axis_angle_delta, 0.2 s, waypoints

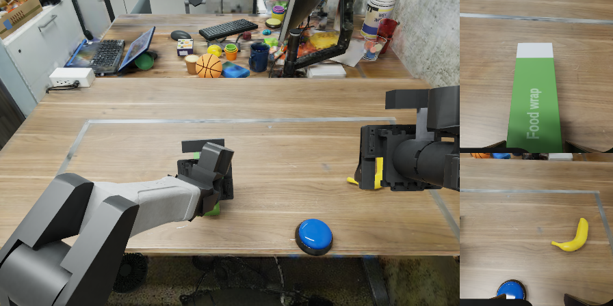R 335 -245 237, 74 1 -67, 2 -100 0, 73. L 453 82 36, 77 8 -63, 10 -100 -1, 74. Camera 10 24 649, 69 0 -73, 0 -100 0

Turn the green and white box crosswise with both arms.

right position: 1.3 2.4 -0.5; rotation: -0.02 0.97 0.23 2.5
left position: -0.3 0.1 -0.8; rotation: -0.29 -0.96 0.04 0.2; gripper: 3.3
